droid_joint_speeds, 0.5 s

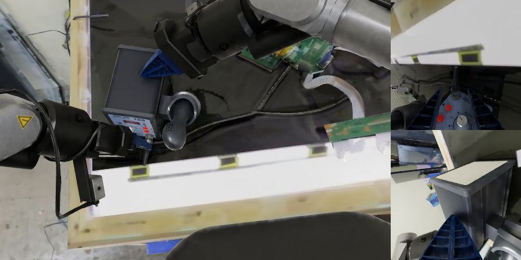R joints -98 -47 93 -70 25 -44 126, 459 76 145, 1 79 -61, -35 -57 -74, 0. L joints -79 78 -87 -111 -59 -41 72, 344 113 46, -1 -57 -82, 22 80 -56, 42. Camera 141 18 720, 32 -3 -95, -11 -99 0

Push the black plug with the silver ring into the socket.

[-0.20, -0.16, -0.02, -0.07, -0.03, -0.17, 0.13, 0.51, 0.00, 0.22, 0.05, -0.13, 0.10, -0.07, 0.08, 0.31]
